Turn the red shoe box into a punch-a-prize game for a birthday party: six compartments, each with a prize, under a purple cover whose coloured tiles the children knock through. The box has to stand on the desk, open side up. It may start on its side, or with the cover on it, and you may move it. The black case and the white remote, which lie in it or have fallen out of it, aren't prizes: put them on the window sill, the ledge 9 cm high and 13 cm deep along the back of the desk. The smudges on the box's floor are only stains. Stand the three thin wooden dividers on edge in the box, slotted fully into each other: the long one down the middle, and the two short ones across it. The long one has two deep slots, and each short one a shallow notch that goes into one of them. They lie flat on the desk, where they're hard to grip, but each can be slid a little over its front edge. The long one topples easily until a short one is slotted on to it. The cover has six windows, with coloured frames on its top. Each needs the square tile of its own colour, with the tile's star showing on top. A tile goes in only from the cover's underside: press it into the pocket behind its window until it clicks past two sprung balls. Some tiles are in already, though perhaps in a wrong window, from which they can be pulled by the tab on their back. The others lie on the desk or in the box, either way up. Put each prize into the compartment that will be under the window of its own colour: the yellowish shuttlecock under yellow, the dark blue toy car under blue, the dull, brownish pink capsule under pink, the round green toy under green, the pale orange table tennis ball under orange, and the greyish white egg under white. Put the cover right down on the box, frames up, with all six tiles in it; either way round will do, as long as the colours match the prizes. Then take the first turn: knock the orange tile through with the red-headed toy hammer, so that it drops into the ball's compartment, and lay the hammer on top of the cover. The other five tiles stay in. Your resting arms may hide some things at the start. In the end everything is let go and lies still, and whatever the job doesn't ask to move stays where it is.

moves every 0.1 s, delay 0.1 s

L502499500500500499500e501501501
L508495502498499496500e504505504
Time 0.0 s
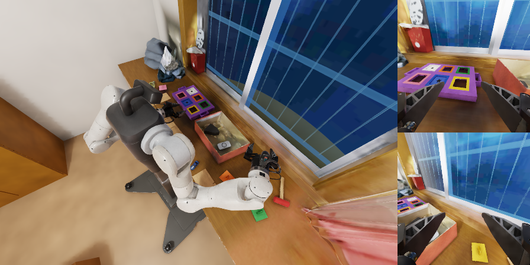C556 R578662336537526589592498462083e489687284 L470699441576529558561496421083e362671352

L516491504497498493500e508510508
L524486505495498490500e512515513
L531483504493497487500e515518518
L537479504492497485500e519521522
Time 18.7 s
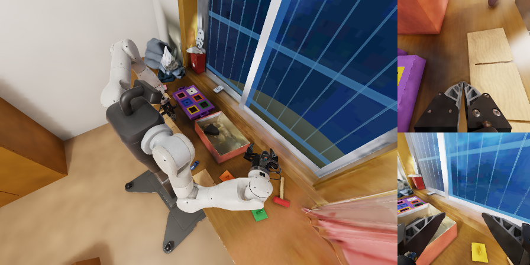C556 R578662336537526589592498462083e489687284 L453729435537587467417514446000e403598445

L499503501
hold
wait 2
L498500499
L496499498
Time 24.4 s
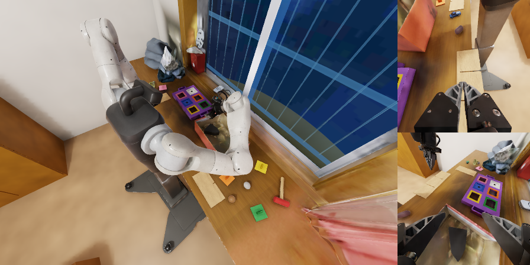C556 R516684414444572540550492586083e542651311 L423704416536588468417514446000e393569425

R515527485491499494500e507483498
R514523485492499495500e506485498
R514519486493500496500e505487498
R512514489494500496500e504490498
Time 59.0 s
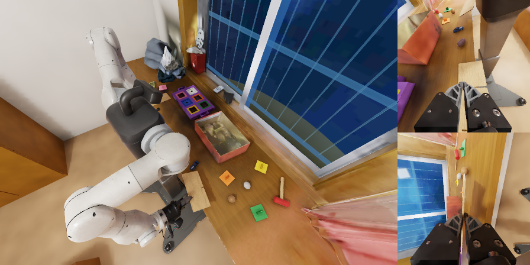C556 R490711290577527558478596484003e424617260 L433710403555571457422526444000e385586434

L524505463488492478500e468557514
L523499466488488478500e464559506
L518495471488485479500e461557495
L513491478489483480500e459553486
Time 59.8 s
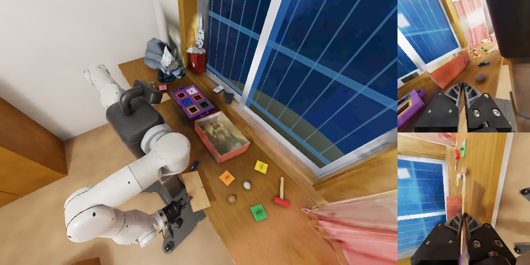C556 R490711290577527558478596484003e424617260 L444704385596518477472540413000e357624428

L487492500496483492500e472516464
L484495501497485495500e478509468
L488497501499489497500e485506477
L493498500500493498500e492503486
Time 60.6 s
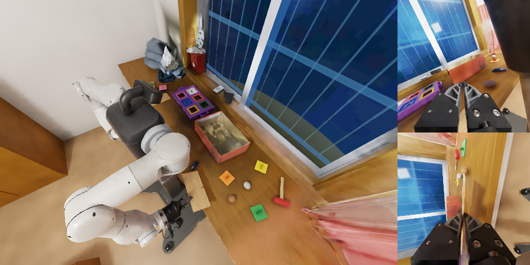C556 R490711290577527558478596484003e424617260 L438700385600505504501538407000e345631412

hold
L499502501501499500500e499501498
L497506503505497501500e495503490
L494510507512493502500e490506478
L491514510517489504500e486508467
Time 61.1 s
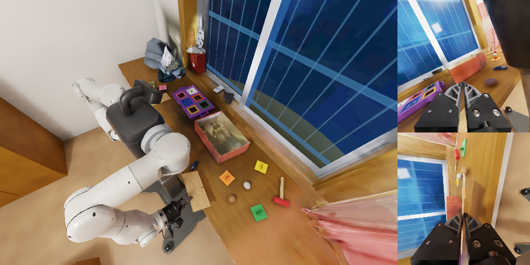C556 R490711290577527558478596484003e424617260 L437702386600506507504543410000e343632409

L487517511521485505500e485510458
L483516511524483507500e486511450
L480515509526482509500e489510444
L478513506527481510500e494509439
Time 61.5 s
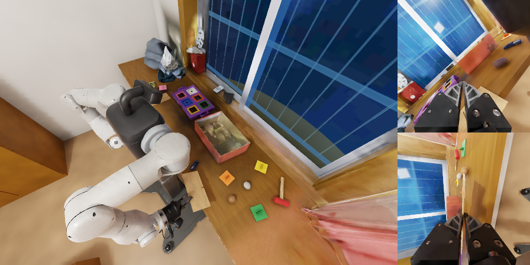C556 R490711290577527558478596484003e424617260 L431708390594507534518574435000e338636388

L477511501527482511500e499509437
L478507495526483513500e505506438
L481504490525483514500e510504440
L485502486523485513500e514503445
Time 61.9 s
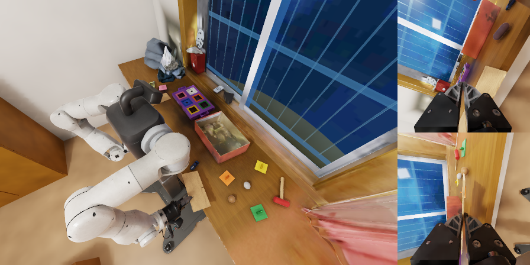C556 R490711290577527558478596484003e424617260 L423710389582505557516594469000e338639366

L489501484519488512500e515502453
L492500484515491511500e515500463
L496499487511494509500e512499473
L498499492506496505500e508499484
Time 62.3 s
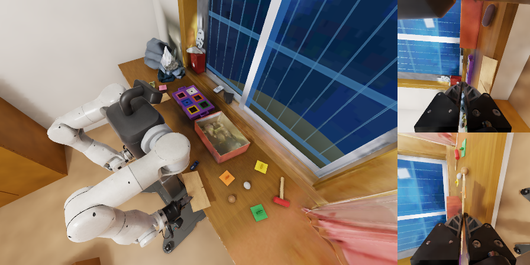C556 R490711290577527558478596484003e424617260 L420710382571500570502600498000e344640347

L499500497502498502500e503500494
hold
hold
hold
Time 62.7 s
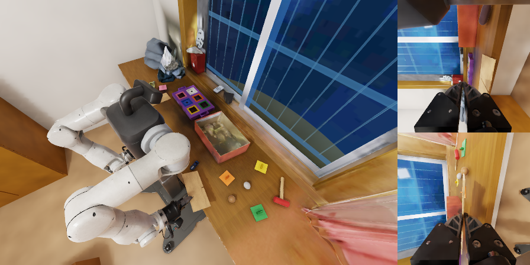C556 R490711290577527558478596484003e424617260 L419710382570500571500600500000e346640344

hold
L501512502500500500536
L503523504500500500536
L504531507500500500526
L504535506500500500507
L503527505
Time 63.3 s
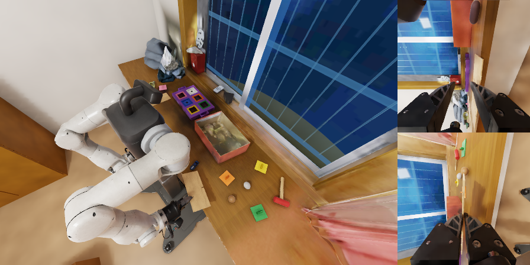C556 R490711290577527558478596484003e424617260 L421721384570500571500600500035e349649344

L509522510e514520496
L514523515e515522498
L518514521
L518504520
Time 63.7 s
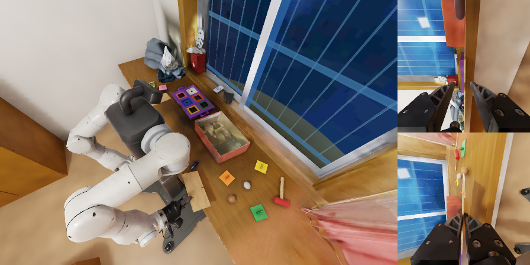C556 R490711290577527558478596484003e424617260 L425730389570501571499600499035e354657344

L512498512501500499465
L505498506501500499465
L501499502500500500478
hold
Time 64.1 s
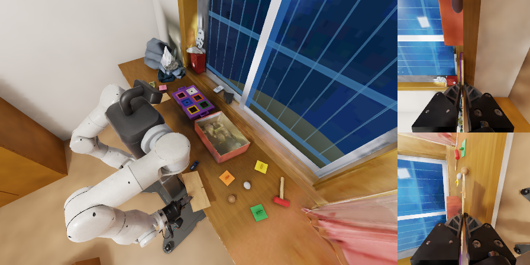C556 R490711290577527558478596484003e424617260 L428729392570500571500600500003e354658345

hold
hold
L500496500
L499491500
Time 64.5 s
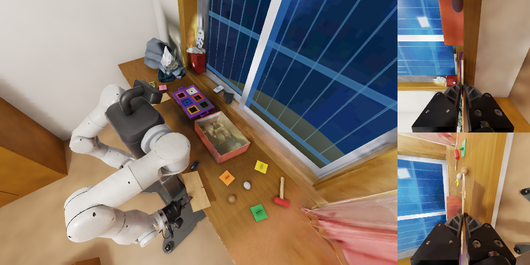C556 R490711290577527558478596484003e424617260 L429729392570501571500600499003e354658345

L500484500
L501479501
L501461501
L500445501
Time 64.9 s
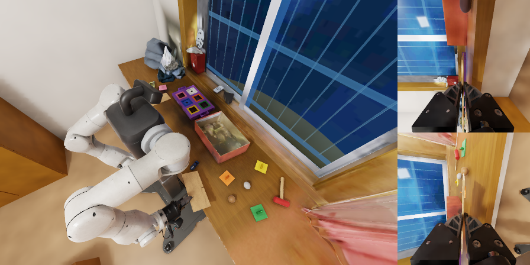C556 R490711290577527558478596484003e424617260 L428721392570502571499600499003e350651345

L501461501
L502485501e499491496
L501498501e502500496
hold
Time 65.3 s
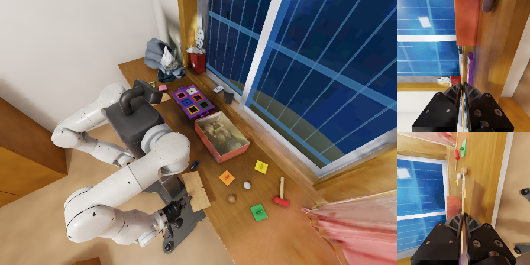C556 R490711290577527558478596484003e424617260 L428711392570501571499600499003e347643345

hold
hold
L500498502501501499497e500501501
L500497504503504500497e497501506
L500497508505508501497e493501514
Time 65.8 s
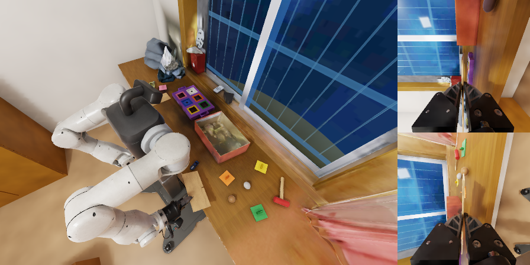C556 R490711290577527558478596484003e424617260 L428711392571500570500600500003e346643345

L501495512507511501497e490502521
L502493516510515502497e489502528
L504491519512519502497e488501534
L505490522513522503497e488500541
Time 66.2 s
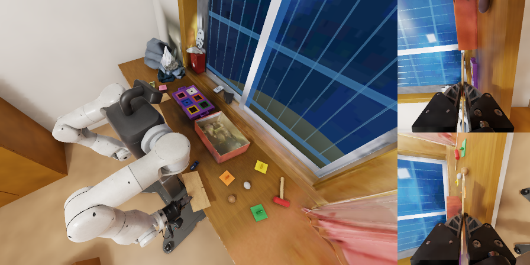C556 R490711290577527558478596484003e424617260 L429709397583495556498599512003e342643355

L508488523515524503497e489498547
L511486523516526504497e491497552
L514484523518529505497e495494556
L517483523519531505497e499492559
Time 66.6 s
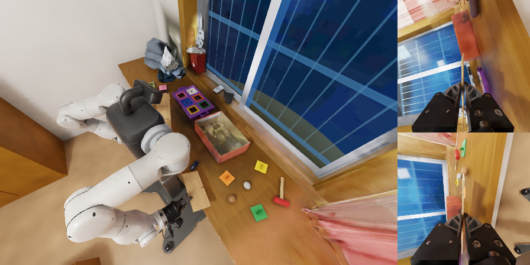C556 R490711290577527558478596484003e424617260 L432704406598492520501594533003e338641374

L520482523520532506497e504490562
L523482521521532507497e510486563
L526481519522532507497e516483563
L529479517523532507497e522481561
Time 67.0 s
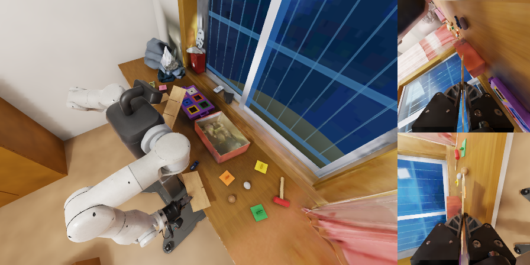C556 R490711290577527558478596484003e424617260 L441697415594506468515580558003e342635403

L531478515524532507497e527478558
L533478512525531507497e533476554
L535477509525529507497e537474549
L536476506525528506497e540473543
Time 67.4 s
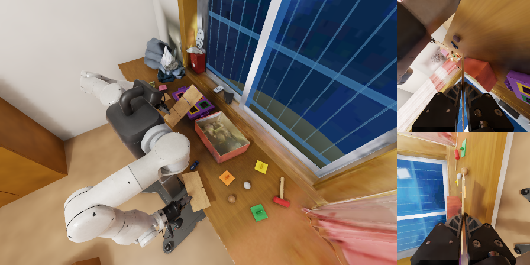C556 R490711290577527558478596484003e424617260 L453690420574530439533562571003e353627423

L537477501525526505497e543474538
L537477498525524504497e544473531
L537475496524522503497e544473526
L537476493522520502497e544476520
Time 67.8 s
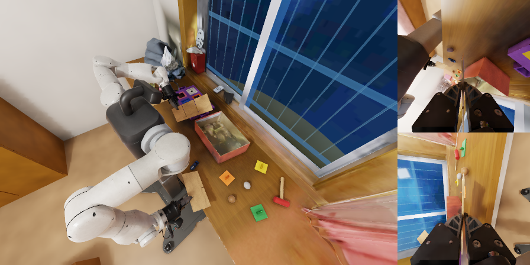C556 R490711290577527558478596484003e424617260 L468681421546559433556539573003e370616438

L535477490520518500497e542478515
L532479488518516499497e538480511
L528481487516514499497e534482507
L523484487513511499497e529485504
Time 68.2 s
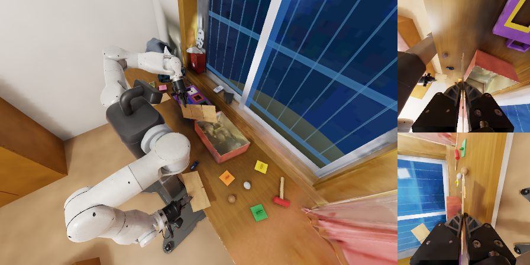C556 R490711290577527558478596484003e424617260 L481672417530577443573520565003e386608444

L518487488510509499497e523488502
L513490491508507499497e517491501
L508493494505504499497e510495500
L503497498e503498500
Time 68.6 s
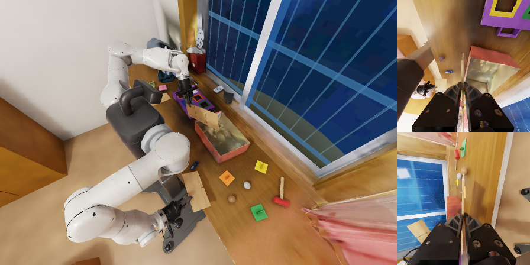C556 R490711290577527558478596484003e424617260 L488667413525584451581510558003e395603445

hold
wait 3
L504502501501500501497e505499500
L513506505504501503497e520495501
L525511508509502505497e538491500
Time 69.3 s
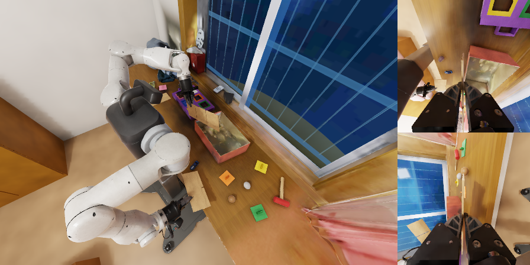C556 R490711290577527558478596484003e424617260 L491668413523586454581510557003e402601445

L537513508513503506497e554489497
L546514504515504506497e564491491
L550514499515505505497e568493485
L550513492514505504497e565497479
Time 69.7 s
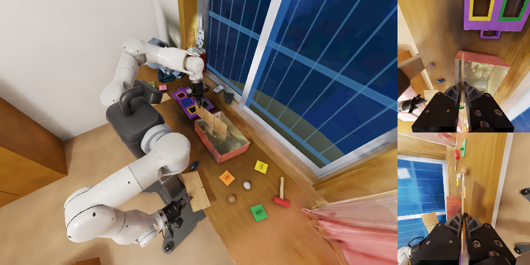C556 R490711290577527558478596484003e424617260 L505673415514594469584506554003e420598443

L546511488512504503497e556500477
L536508486509503502497e543502479
L522504491505501500497e525501486
L509501497e509501495
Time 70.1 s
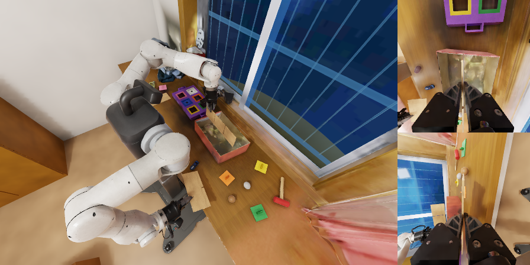C556 R490711290577527558478596484003e424617260 L522677410509598484587500549003e441598435

L502501501
hold
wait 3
L507502496498500499497
L513504492496500498497
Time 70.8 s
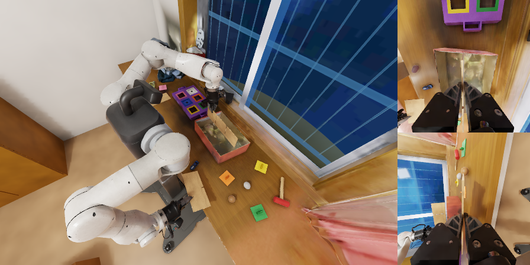C556 R490711290577527558478596484003e424617260 L524678410509598484587500550003e443598434

L509503493497500499497
L502505499
L498509502
L498508502
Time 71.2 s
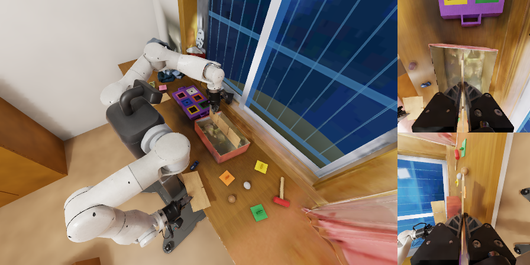C556 R490711290577527558478596484003e424617260 L526679408511598482587500550003e444600433

L497505504
L497503506
L498502503502500501497
L499500498504500502497
